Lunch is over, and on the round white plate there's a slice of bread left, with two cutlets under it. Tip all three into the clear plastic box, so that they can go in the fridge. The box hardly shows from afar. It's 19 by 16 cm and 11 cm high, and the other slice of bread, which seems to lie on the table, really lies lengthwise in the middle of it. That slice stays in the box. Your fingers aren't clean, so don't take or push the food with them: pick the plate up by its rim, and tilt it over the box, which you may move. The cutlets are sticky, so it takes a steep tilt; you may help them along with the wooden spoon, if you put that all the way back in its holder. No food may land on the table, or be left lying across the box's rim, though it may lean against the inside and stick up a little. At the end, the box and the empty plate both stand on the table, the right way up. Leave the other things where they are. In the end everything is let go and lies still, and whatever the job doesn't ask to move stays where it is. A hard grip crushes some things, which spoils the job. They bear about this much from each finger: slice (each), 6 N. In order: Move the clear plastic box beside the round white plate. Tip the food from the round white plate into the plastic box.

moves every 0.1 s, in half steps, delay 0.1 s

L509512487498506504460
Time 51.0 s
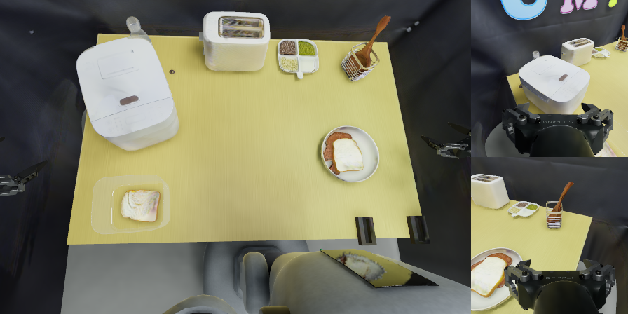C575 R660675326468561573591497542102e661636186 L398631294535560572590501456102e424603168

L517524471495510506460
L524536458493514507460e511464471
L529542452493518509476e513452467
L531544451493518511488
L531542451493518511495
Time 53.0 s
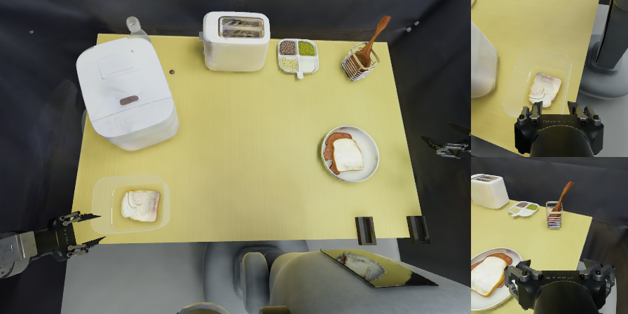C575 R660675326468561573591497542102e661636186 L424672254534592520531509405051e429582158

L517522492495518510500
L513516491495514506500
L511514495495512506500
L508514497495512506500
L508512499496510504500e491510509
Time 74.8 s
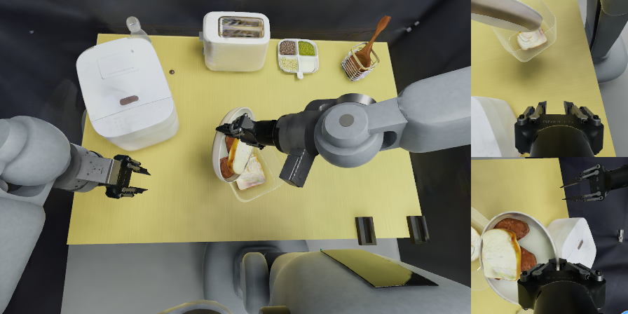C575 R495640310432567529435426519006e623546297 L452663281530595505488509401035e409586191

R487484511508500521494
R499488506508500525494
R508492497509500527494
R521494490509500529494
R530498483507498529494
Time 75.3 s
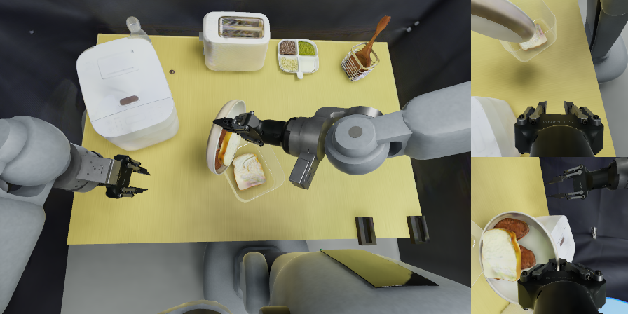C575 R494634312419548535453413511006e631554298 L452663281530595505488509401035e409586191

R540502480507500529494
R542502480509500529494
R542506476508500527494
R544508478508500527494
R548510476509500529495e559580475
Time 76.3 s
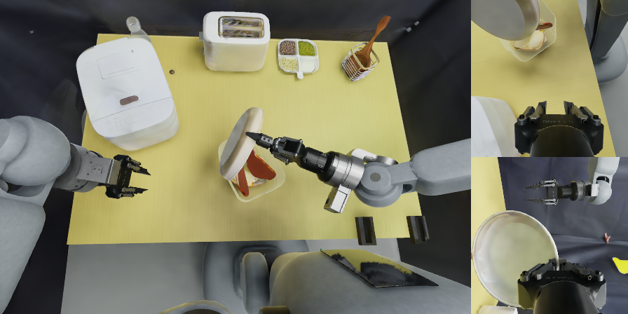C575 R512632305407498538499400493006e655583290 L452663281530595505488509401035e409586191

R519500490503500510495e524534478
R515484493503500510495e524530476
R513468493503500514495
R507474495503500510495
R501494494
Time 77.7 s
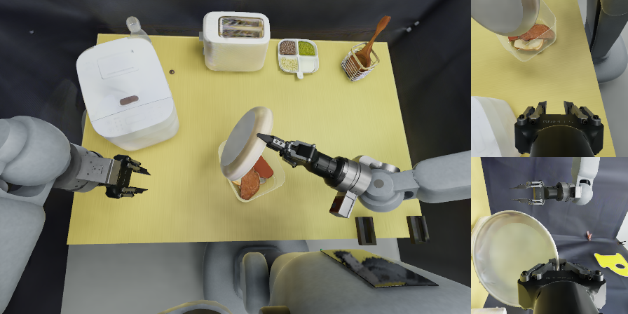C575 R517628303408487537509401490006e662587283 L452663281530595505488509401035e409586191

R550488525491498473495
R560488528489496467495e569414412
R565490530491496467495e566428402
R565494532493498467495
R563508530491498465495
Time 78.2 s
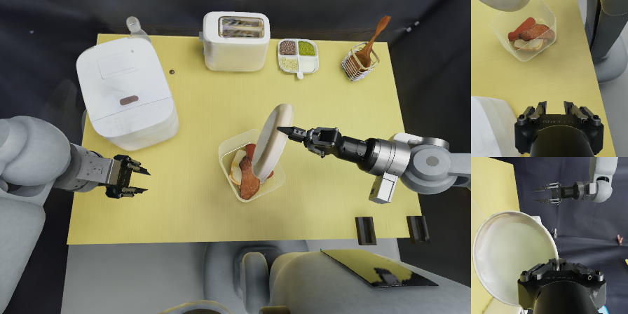C575 R530628307407517532482402500006e674570268 L452663281530595505488509401035e409586191

R560512528491498465495
R558522528491500465495
R556530527491500465495e508482475
R552540523491498465495e499484492
R546542524491500467495
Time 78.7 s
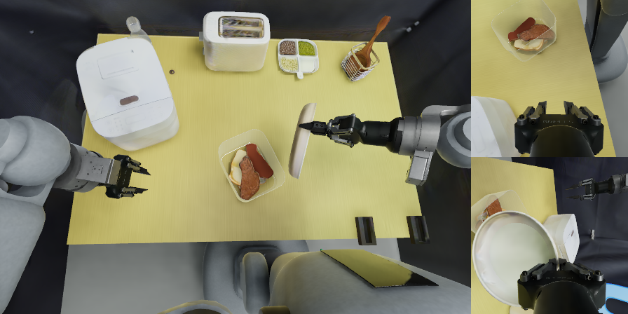C575 R544636312417549526451413509006e678560257 L452663281530595505488509401035e409586191

R540550520491500465495
R537556516491498463495
R533560511491498465495
R531562511491500465495e461482549
R529564509489500465495e457488556
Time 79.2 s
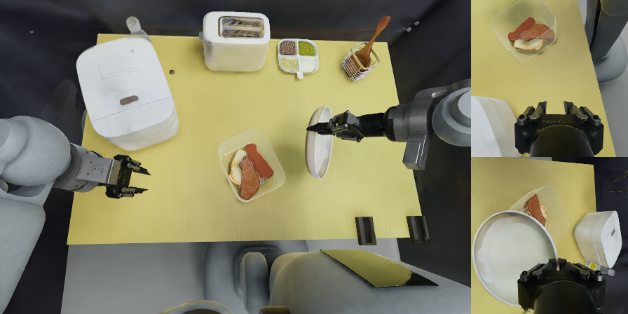C575 R553650315437575520426434514006e671552265 L452663281530595505488509401035e409586191

R522564506489500467495
R521566508491500465495
R522568506489500465495
R520568504489500465495e427504569
R518568506491498465495e425514567
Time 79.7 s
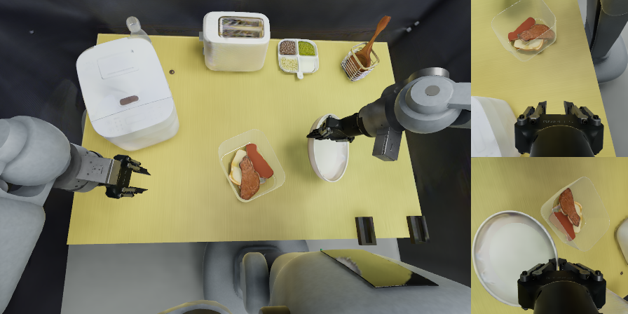C575 R558667316463592512410461518006e655548281 L452663281530595505488509401035e409586191

R516568502489498465495
R516568502489500465495
R516568503491500465495
R520568504491500465495e419544553
R520570502491500467495e429558546
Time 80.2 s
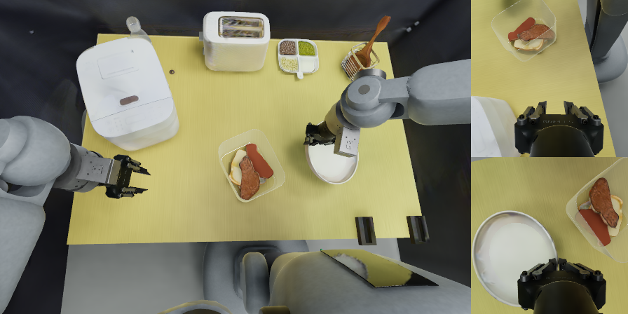C575 R562684316493600504402493519006e633553296 L452663281530595505488509401035e409586191

R516570502493500469495
R514568501493500471495
R516562500494500475495e455574526
R514542501496500484495e491568515
R506536497495502491495
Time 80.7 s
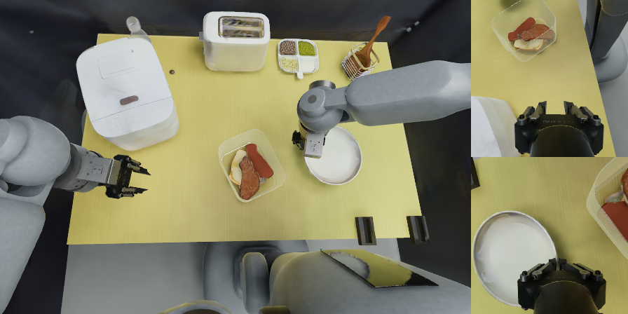C575 R565700316517598498403517517006e618568305 L452663281530595505488509401035e409586191

R508532503499502492495
R510532499499502492495e498550504
R512526499497500492495e508552503
R508522497497502494495
R506516501
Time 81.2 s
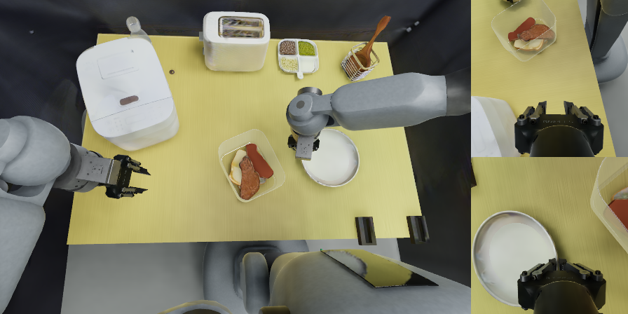C575 R565707316523597497404523517006e617579306 L452663281530595505488509401035e409586191

R506514501
R510514501e512530497
R510514501e514534497
R506514497
R506508499
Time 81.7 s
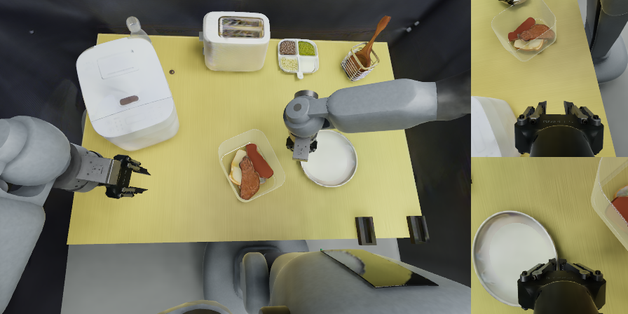C575 R566711316524597497404524517006e617585306 L452663281530595505488509401035e409586191

R508504499
R506504499
R506504499
R506504499
R506504499
R506504499
R506504499
R506502499500500498517
R504502498500500500517
R500482498498500500522
R500462500498500498512
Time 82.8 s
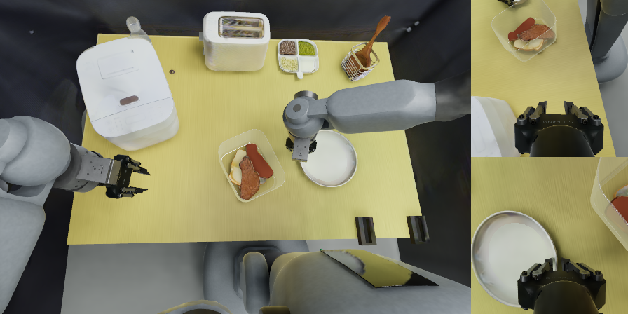C575 R566711316524597496404524517020e617585306 L452663281530595505488509401035e409586191

R493438505500500500516e516474498
R491428505502500500512e518468496
R489426505502500500508
R490426503
R496456504
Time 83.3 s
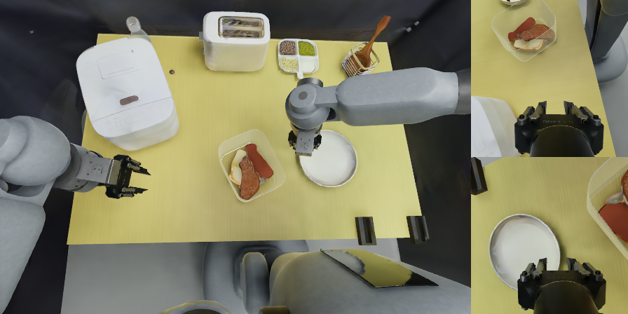C575 R564696316524597496405525517039e620578306 L452663281530595505488509401035e409586191

R498484504
hold
hold
hold
hold
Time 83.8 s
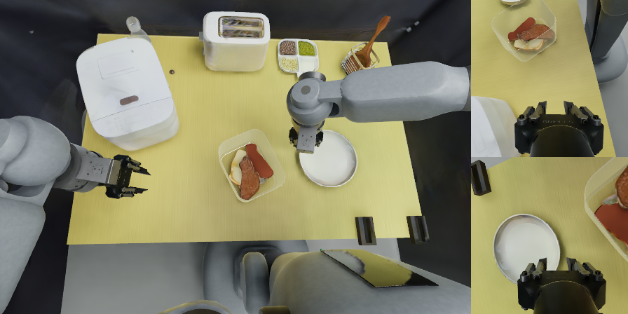C575 R563692316524597497404524517039e620576306 L452663281530595505488509401035e409586191

hold
hold
hold
hold
hold
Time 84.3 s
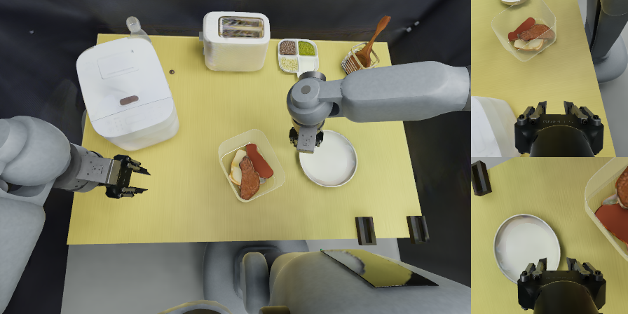C575 R563692316524597497405524517039e620575306 L452663281530595505488509401035e409586191

hold
hold
hold
hold
hold
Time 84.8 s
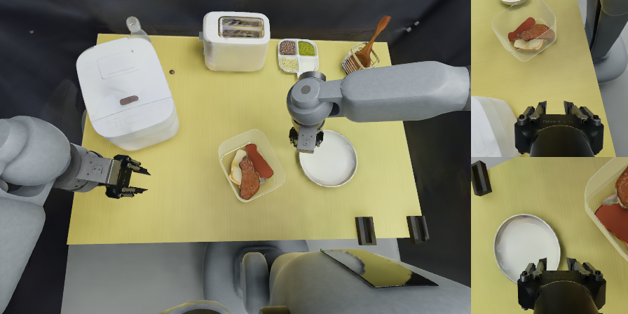C575 R563692316524597497405524517039e620575306 L452663281530595505488509401035e409586191

done
